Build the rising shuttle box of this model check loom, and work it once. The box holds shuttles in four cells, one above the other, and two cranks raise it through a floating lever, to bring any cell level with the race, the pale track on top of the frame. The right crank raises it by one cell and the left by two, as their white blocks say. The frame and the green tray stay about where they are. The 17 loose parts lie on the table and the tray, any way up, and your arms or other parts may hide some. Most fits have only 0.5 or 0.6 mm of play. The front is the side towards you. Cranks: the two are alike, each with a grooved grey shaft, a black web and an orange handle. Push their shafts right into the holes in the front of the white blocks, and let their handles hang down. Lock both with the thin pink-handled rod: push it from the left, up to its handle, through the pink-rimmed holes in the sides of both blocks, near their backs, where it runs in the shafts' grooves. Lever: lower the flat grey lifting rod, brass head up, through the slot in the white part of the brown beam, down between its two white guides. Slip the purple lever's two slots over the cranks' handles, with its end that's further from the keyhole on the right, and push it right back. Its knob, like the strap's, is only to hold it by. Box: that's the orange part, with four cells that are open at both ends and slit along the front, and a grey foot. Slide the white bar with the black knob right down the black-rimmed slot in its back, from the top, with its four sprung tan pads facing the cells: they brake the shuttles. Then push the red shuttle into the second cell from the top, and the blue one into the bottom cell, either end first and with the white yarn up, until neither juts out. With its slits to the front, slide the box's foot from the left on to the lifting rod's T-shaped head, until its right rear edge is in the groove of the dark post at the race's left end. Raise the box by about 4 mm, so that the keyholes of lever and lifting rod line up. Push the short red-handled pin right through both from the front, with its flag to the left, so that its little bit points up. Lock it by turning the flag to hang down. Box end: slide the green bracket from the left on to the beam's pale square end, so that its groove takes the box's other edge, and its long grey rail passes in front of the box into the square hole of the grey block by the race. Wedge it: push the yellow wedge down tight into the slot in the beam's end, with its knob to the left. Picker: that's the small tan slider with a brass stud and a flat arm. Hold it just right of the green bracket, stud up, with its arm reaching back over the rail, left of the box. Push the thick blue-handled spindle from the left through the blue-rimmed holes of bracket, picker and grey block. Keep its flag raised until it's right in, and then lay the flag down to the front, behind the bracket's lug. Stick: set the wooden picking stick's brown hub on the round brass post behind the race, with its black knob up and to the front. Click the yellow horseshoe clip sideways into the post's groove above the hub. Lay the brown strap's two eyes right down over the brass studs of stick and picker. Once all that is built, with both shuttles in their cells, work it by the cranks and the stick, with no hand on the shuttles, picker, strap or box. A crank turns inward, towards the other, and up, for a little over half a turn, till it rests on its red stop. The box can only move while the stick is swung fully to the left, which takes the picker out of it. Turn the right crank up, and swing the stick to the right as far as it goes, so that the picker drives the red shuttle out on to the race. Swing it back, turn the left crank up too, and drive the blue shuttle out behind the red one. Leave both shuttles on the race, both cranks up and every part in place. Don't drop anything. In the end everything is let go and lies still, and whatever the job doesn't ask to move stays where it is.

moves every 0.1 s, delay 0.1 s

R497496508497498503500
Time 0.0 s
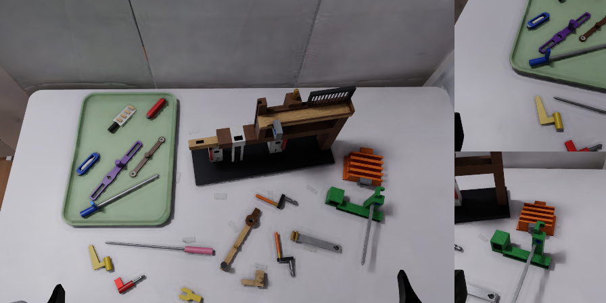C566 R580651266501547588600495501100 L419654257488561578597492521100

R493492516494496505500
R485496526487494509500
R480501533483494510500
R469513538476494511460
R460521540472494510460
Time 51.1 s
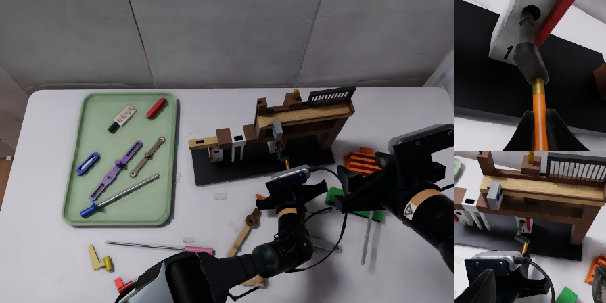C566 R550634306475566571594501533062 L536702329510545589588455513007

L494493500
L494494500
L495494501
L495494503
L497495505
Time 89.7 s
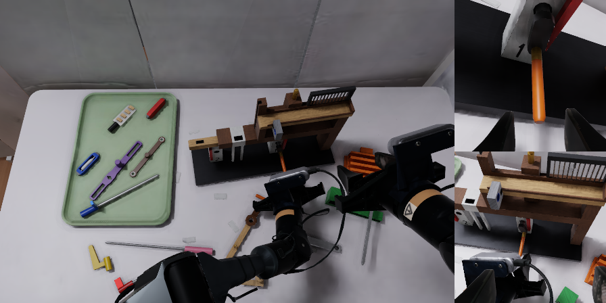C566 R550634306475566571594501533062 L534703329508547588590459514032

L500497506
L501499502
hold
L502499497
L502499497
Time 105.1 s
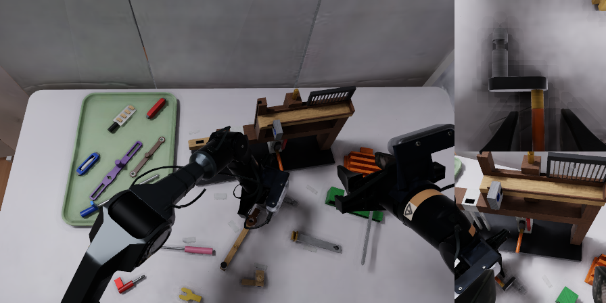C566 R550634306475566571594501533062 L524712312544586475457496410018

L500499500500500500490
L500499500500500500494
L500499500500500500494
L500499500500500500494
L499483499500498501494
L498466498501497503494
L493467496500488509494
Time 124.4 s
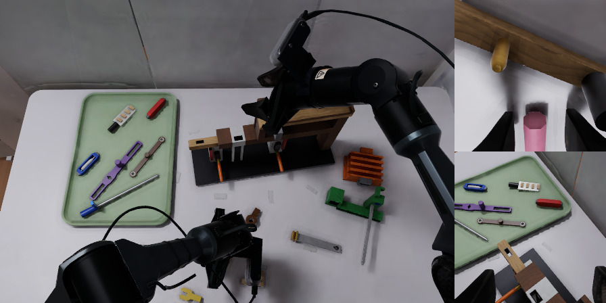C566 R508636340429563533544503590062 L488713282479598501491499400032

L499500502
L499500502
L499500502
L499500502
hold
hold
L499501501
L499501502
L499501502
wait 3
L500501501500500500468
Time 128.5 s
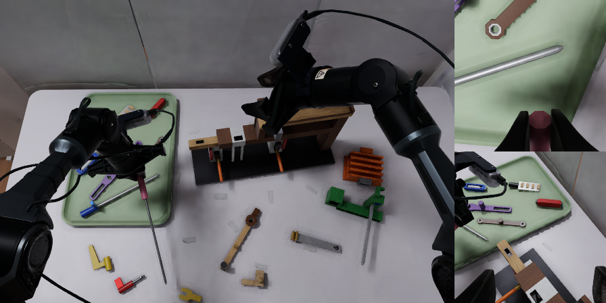C566 R508636340429563533544503590062 L446693325514599497593488535013

L474498511495463496490
L474498511495463496490
L475498510495463496490
L474498510495463496490
L473498510495463496490
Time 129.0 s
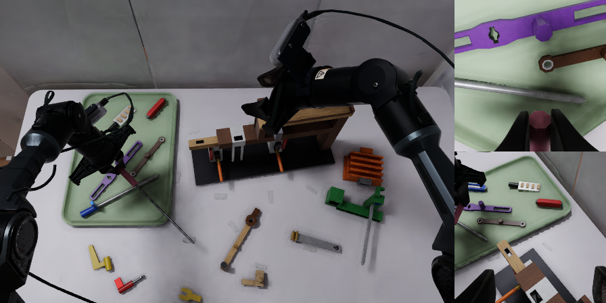C566 R508636340429563533544503590062 L434694328517598499566489574013

L473498509495463496490
L474498508495464495490
L477497507495466495490
L479497507496468495490
L483497506496472496490
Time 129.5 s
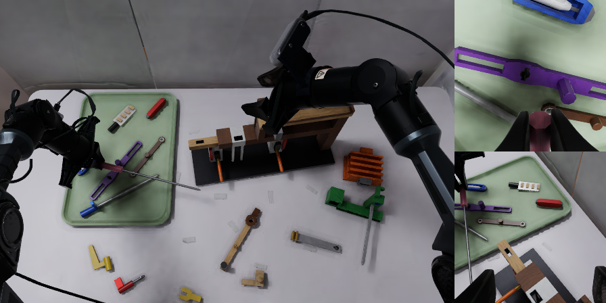C566 R508636340429563533544503590062 L421696331521598501522494597013

L486497505497474496490
L496496506497478496490
L505496507498480496490
L515496508499487497490
L522495507500493498490
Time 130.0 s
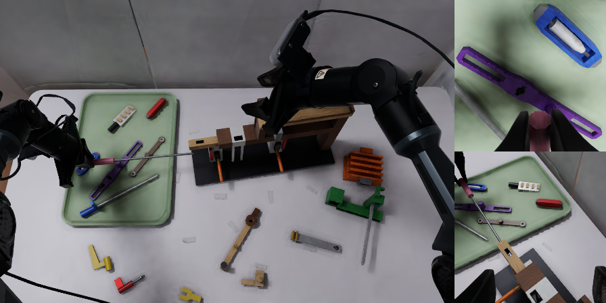C566 R508636340429563533544503590062 L416697332523597503489500599013

L520495506501498498490
L513494506
L506494505
L504495505
L504495505
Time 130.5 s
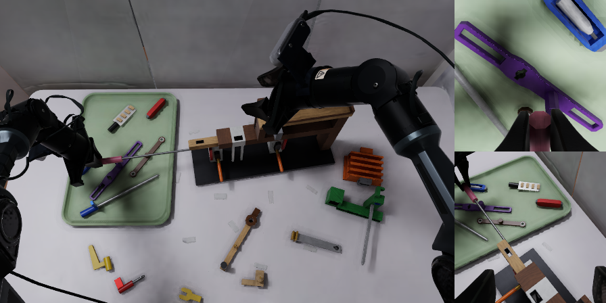C566 R508636340429563533544503590062 L421697332524597502486501599013

L504495505
L504495505
L504495505
L503495504
L503497502
L501498501
L501498500
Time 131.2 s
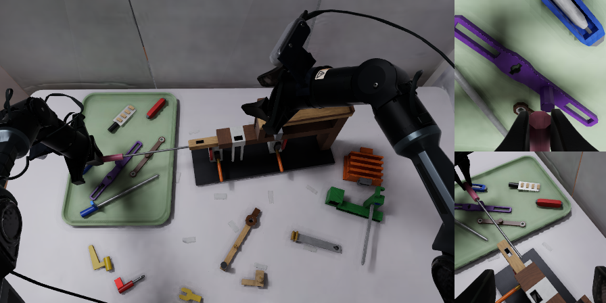C566 R508636340429563533544503590062 L422696333525597504485500599013

L501498501
L501498500
L501498500
L501498500
L501498501
L501498500
L501498500
L500498500
L504498501
L508497501
L507497501
L504497501
L500497501
L500497501
L500497501
L499497501
L500498501
L500498501
L500498501
L500498500
L500497500
L500498500
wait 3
L502498500
L504498501
L506499501
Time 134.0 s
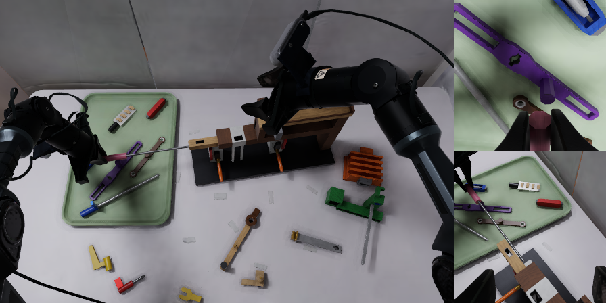C566 R508636340429563533544503590062 L424696334525597504485500599014

L507499501
L507499502
L507499502
L506499501
L504499501
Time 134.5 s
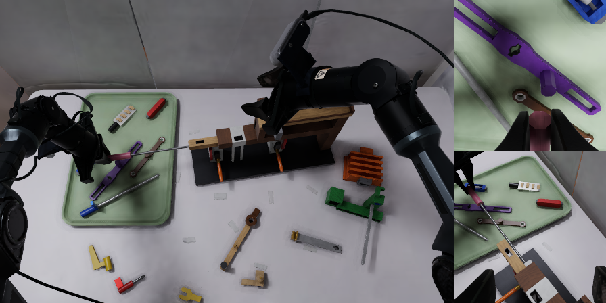C566 R508636340429563533544503590062 L426696334525597504485500599014

L502499501
hold
hold
L504498501501500500508
L507497501
L514499502
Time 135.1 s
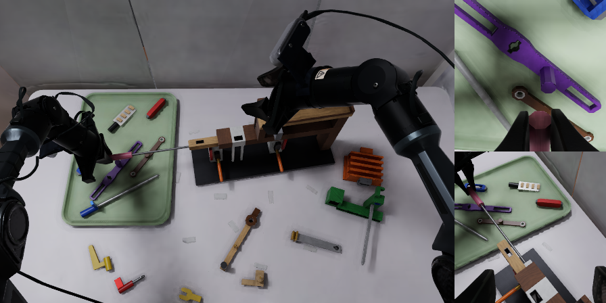C566 R508636340429563533544503590062 L427695334524597504485500599014

L518501502
L522502502
L523502503499501500500
L524502503
L524503503
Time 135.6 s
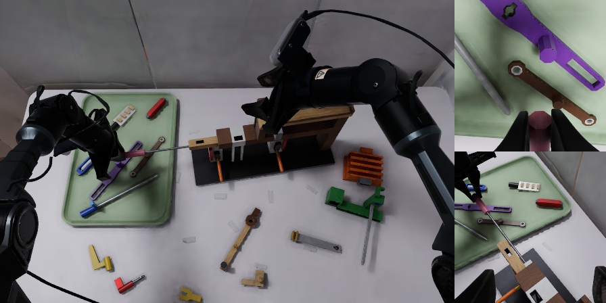C566 R508636340429563533544503590062 L435695336524597505485498599014

L527503502
L529502502
L528502502
L529502502
L529502501
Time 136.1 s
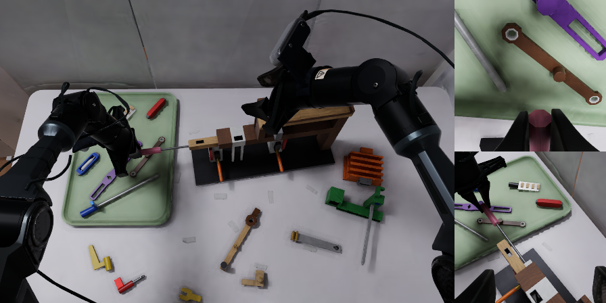C566 R508636340429563533544503590062 L445695338524597505485499599014

L529502500
L520502500
L519502500
L518502501
L519502500
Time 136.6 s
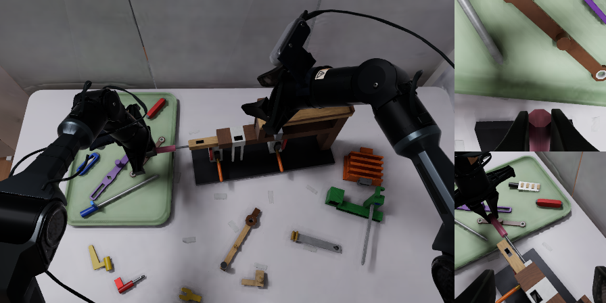C566 R508636340429563533544503590062 L453695339524597505485499599014

L515501500
L512501500
L512501500
L514502500
L515501501
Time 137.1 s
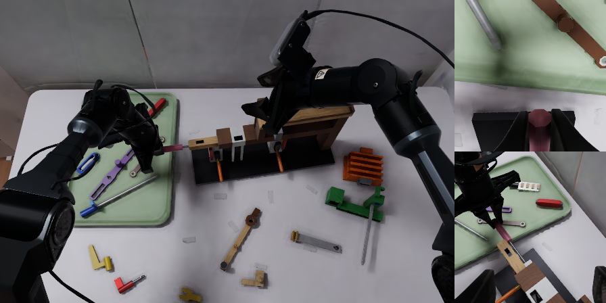C566 R508636340429563533544503590062 L457695340523597504485499599014

L513501500
L509501500
L507501499
L506501500500500499500
L505501500
